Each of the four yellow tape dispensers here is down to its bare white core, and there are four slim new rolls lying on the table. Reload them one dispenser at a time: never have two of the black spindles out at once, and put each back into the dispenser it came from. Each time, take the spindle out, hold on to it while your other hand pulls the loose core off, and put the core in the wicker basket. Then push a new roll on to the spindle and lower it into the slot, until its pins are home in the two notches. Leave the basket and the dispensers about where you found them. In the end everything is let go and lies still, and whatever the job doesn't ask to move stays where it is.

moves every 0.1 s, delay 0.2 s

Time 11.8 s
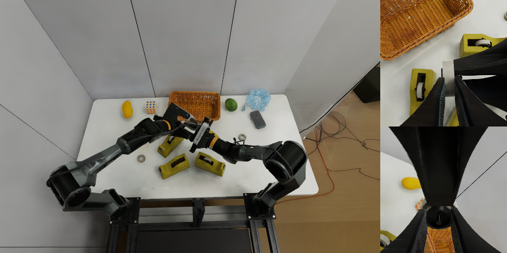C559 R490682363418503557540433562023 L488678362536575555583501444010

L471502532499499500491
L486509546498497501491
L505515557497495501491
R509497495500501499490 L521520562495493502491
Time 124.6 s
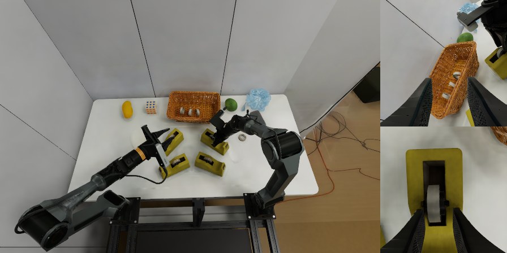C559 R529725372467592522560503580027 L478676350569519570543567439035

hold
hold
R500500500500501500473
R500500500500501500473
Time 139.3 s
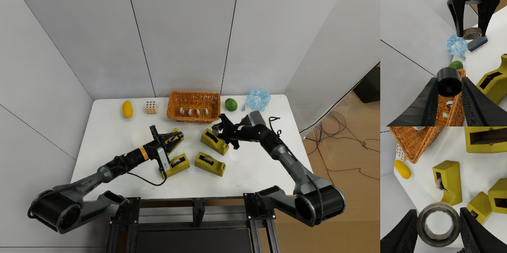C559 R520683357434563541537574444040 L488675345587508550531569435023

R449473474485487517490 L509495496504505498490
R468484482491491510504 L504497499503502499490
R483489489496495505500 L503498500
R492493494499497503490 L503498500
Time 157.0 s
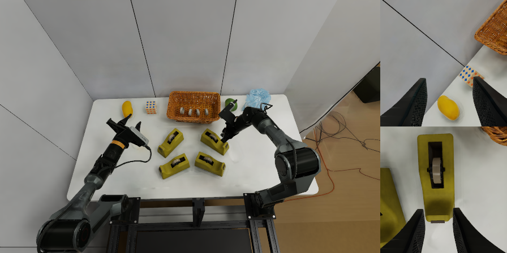C559 R539706366467593518560506580027 L439676368524520595568567469045

R502498497
R502498497
R502498497
R501498498
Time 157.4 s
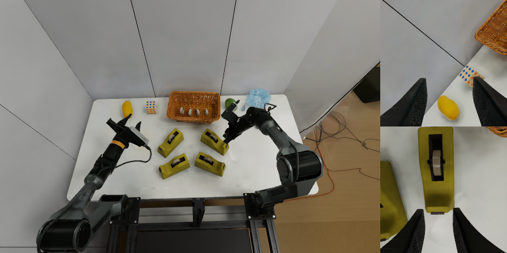C559 R540706365467593518560506580027 L439676368524520595568567469045

hold
hold
hold
hold
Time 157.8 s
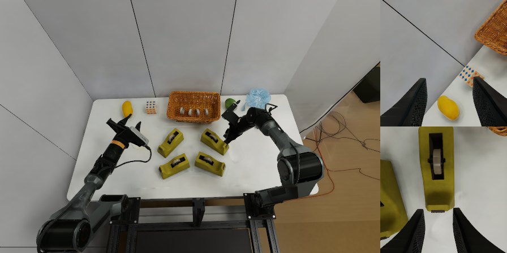C559 R540705365467593518560506580027 L439676368524520595568567469045

hold
hold
hold
hold
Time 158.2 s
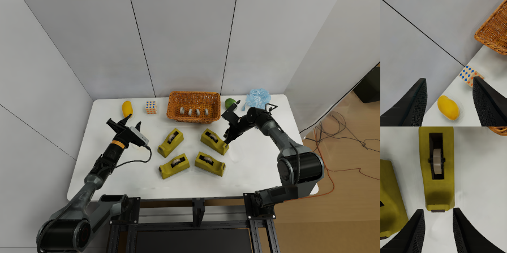C559 R540705365467593518560506580027 L439676368524520595568567469045

hold
hold
hold
hold
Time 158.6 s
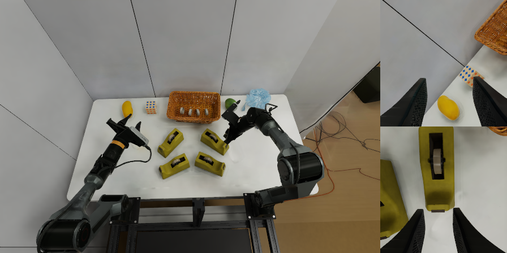C559 R540705365467593518560506580027 L439676368524520595568567469045

hold
hold
hold
hold
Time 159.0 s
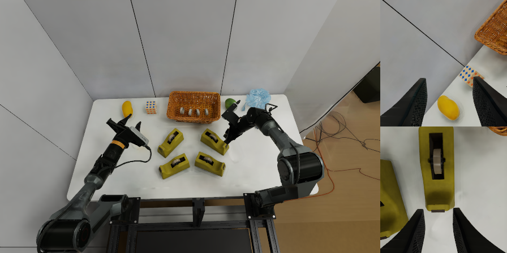C559 R540705365467593518560506580027 L439676368524520595568567469045

done
